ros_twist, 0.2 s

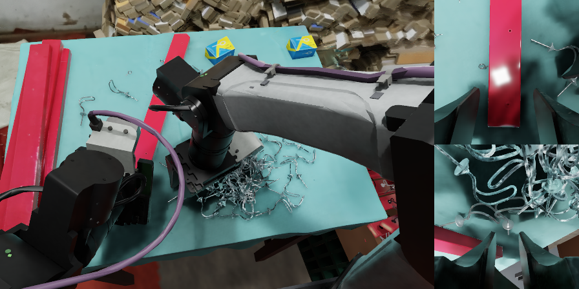R 227 -11 29, -7 12 -99, -91 -42 1, 25. L 239 78 51, 73 -27 -63, -35 -94 0, 58. Camera 51 -3 549, 43 -14 -89, -17 -98 7

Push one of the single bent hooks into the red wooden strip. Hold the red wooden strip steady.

right_twist: {linear: {x: 0.001, y: -0.004, z: -0.045}, angular: {x: 0.00, y: 0.00, z: 0.00}}
right_gripper: {position: 0.024}
left_twist: {linear: {x: 0.004, y: 0.004, z: -0.040}, angular: {x: 0.00, y: 0.00, z: 0.00}}
left_gripper: {position: 0.057}
